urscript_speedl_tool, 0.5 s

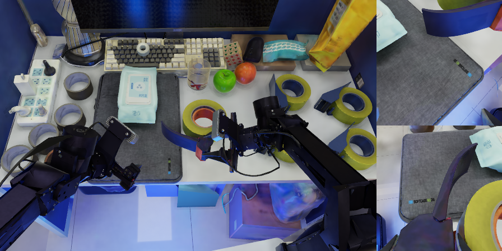R 94 717 365, -85 53 6, 9 2 100, 44. L -114 684 315, 47 70 54, 77 -2 -64, 87. Camera 858, 5 86 51, 100 -6 0

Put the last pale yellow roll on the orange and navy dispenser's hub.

speedl(in_tool([-0.099, 0.090, -0.012, -0.53, 0.08, 0.28]), a=5) # right
rq_move(255) # right
speedl(in_tool([-0.111, 0.012, -0.068, 0.16, 0.15, -0.12]), a=5) # left
rq_move(1) # left
